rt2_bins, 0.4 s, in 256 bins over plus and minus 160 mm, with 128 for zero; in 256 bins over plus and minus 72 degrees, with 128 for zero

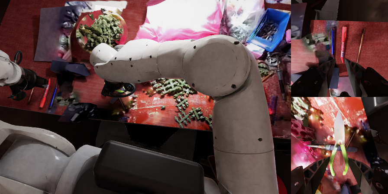R 295 193 76, 2 7 -100, -94 34 1, 50. L 222 500 71, 12 2 -99, -13 99 0, 26. Camera 95 13 810, 24 6 -97, 25 -97 0

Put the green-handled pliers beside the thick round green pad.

0 124 70 137 131 126 72 231 130 93 138 127 130 135 171
